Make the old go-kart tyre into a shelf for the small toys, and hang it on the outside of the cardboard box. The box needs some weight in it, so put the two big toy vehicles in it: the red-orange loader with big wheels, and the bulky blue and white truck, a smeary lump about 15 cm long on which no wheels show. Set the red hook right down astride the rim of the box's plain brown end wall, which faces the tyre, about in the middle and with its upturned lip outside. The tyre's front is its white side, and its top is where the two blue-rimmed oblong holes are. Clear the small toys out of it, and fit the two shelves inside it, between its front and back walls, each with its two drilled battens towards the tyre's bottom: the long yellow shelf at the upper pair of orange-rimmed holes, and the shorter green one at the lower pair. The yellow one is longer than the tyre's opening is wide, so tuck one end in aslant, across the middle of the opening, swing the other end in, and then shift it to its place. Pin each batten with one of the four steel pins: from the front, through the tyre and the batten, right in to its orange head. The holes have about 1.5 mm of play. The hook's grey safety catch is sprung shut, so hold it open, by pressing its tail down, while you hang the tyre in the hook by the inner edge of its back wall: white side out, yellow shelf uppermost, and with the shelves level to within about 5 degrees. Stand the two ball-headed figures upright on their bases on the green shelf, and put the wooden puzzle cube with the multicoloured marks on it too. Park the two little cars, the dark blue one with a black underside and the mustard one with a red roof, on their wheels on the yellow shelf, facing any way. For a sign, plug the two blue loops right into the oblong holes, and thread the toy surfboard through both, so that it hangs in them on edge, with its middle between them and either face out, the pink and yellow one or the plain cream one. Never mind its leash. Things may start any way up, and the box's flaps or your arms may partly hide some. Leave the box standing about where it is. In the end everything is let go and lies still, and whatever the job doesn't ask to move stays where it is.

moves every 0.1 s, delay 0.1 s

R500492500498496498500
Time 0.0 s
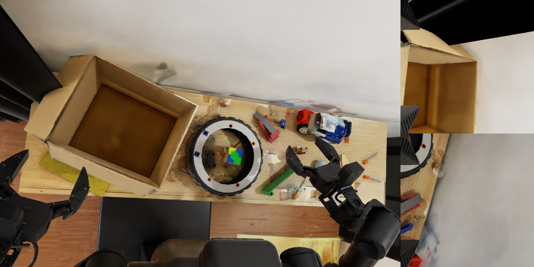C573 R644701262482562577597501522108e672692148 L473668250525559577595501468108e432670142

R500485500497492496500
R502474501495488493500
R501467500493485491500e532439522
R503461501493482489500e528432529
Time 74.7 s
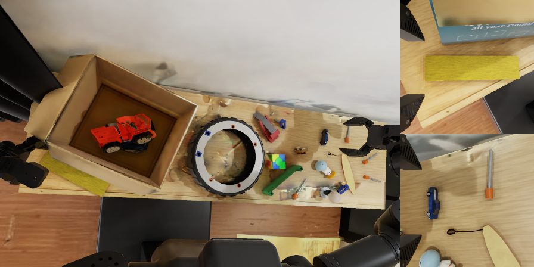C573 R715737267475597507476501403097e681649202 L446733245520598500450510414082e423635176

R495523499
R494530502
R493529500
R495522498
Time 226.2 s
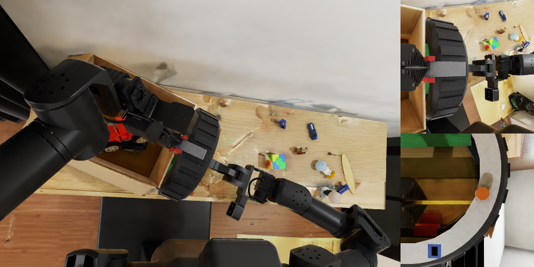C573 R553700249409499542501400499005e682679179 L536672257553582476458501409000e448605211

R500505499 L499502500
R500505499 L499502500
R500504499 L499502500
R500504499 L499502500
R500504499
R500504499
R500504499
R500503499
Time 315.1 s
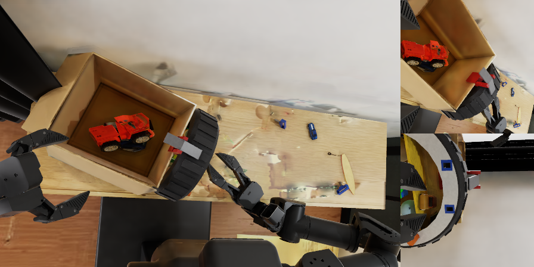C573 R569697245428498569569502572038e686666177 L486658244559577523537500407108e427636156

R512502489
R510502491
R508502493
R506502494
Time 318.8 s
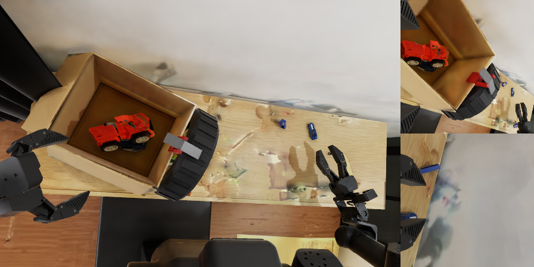C573 R696732256469525592595501532053e688653166 L486658244559577523537500407108e427636156

R518506504499502499500
R511503503
R505502502
R502501501
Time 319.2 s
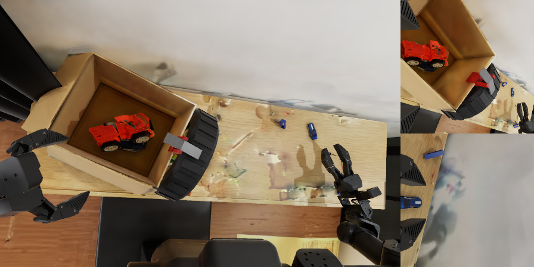C573 R703733257472526592596500530053e688656167 L486658244559577523537500407108e427636156

hold
hold
hold
R497513508
R495525517
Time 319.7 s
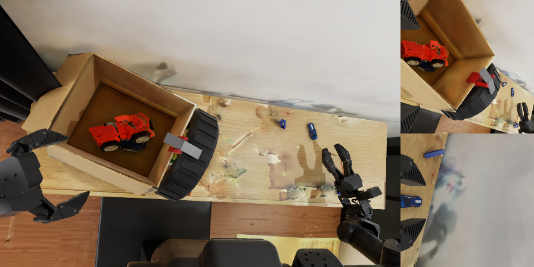C573 R704734258472526592596499529053e688657168 L486658244559577523537500407108e427636156

R493527518
R495525519
R495526520
R494521518
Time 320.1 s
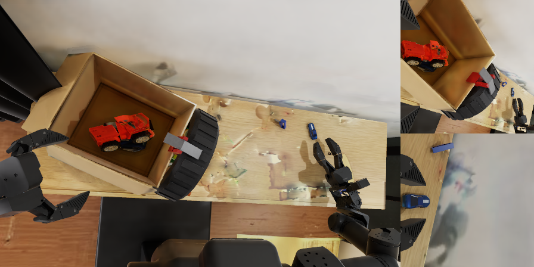C573 R701745265471526592596500530053e686667173 L486658244559577523537500407108e427636156

R496515513
R499507507500500500460
R499502503500499500460
R501499501500500500460
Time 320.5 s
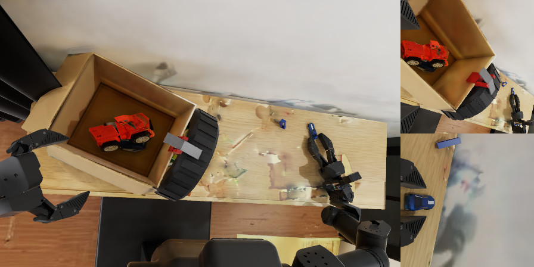C573 R700751269471526592595500530035e685673176 L486658244559577523537500407108e427636156

R500499501500500500475
R500499501500500500476
R500499501500500500476
R500499501500500500476
R500484501
R500470500
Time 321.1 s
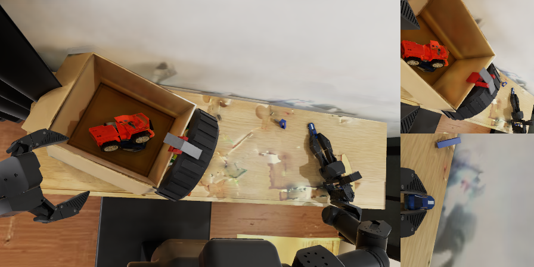C573 R699750269471527592595500530026e685672175 L486658244559577523537500407108e427636156

R503460501
R501461502
R501475502
R501489502
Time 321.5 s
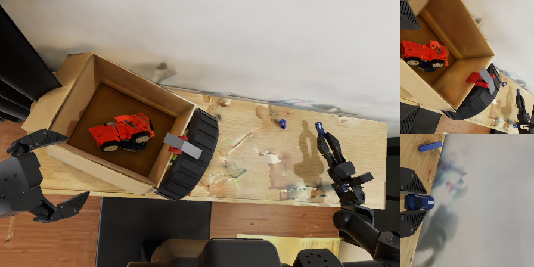C573 R700737269471527592595500530026e688661171 L486658244559577523537500407108e427636156

hold
hold
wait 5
R490497497500497500490
R481494495500495500490
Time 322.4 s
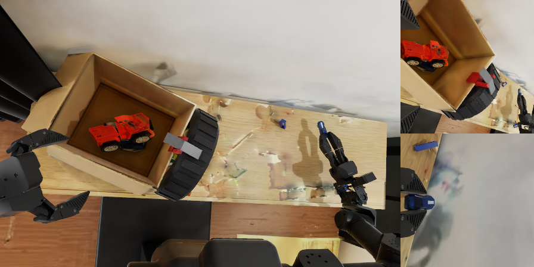C573 R700736269471526592595500530026e688659170 L486658244559577523537500407108e427636156

R470490493501492500490
R462487491501489500490
R450483487500486500490
R441479484500484500490
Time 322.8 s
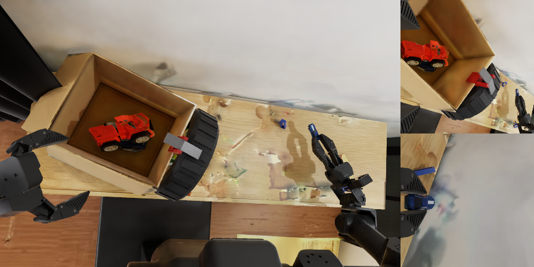C573 R688733266460526588591500541026e688655168 L486658244559577523537500407108e427636156

R437476484501483501490
R437477485501483501490
R436477485501483500490
R437477485501483500490e498480500
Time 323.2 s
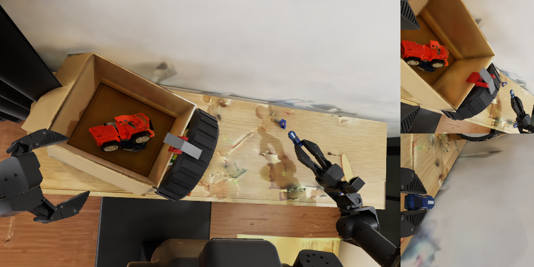C573 R658723258437526573576500565026e688646163 L486658244559577523537500407108e427636156

R437476484500482501490e498481503
R435479482499482501490
R435479483500482500490
R435478484501482500490
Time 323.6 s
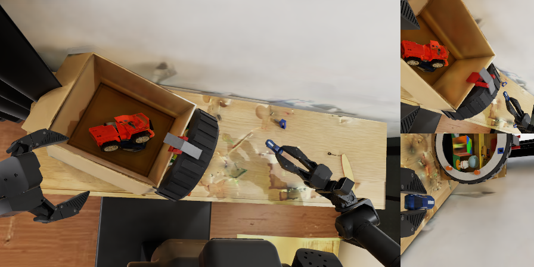C573 R632715251420526555557500582026e687639163 L486658244559577523537500407108e427636156

R435476484501482501490
R435476483501482501490
R436476483501482501490
R435476483501482501490e502503513
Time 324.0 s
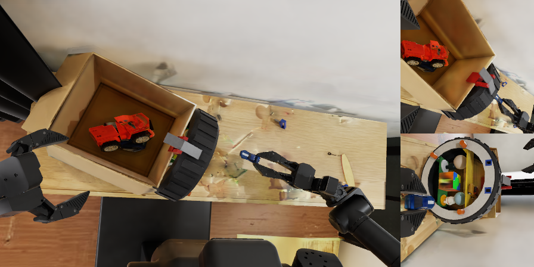C573 R606707244409526533534500594026e687637164 L486658244559577523537500407108e427636156

R445479486501485501490e502505514
R456484488501487500490
R470489491500491500490
R478490494500494501490
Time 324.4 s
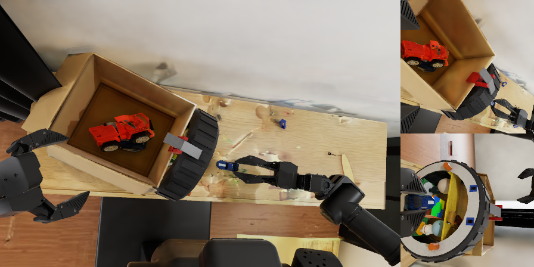C573 R587700239405527515516499599026e687639168 L486658244559577523537500407108e427636156

R488495497500497501490
R493496498
R497498499
hold
